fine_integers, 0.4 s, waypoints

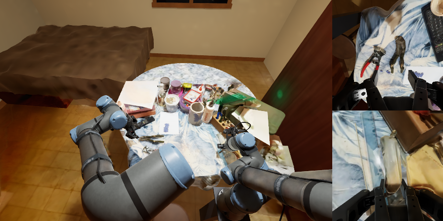R 319 -299 20, 33 0 -94, 2 -100 0, 35. L 345 263 152, 1 -38 -92, 100 4 0, 63. Camera -125 64 937, 64 3 -77, 3 -100 -2
31896,-29910,1954,-30956,-254,-5215,3470,34533,26257,15157,19634,20422,-3929,6299

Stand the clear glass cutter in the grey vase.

32567,-27021,11580,-31116,-2039,-4122,0,31885,32261,23193,19637,20421,-3924,6264
